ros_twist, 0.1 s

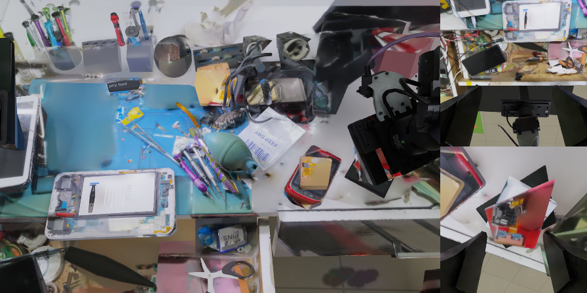R 386 -254 50, 40 21 -89, 43 -90 -1, 70. L 268 273 323, 47 1 -88, 0 -100 -1, 87. Camera -5 -1 721, 54 3 -84, 0 -100 -3

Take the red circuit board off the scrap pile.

right_twist: {linear: {x: 0.004, y: -0.004, z: 0.000}, angular: {x: 0.00, y: 0.00, z: 0.00}}
right_gripper: {position: 0.070}
left_twist: {linear: {x: 0.000, y: 0.000, z: 0.000}, angular: {x: 0.00, y: 0.00, z: 0.00}}
left_gripper: {position: 0.087}
